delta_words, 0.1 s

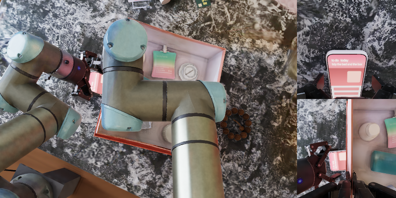R -98 776 194, -19 98 5, 95 19 -24, 4. L -162 916 208, 43 90 -5, 12 0 99, 87. Camera 959, 0 99 16, 100 0 0

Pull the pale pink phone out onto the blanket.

R right 0 close 4 L right 5 down 9 near 3 tipaway 0 open 1
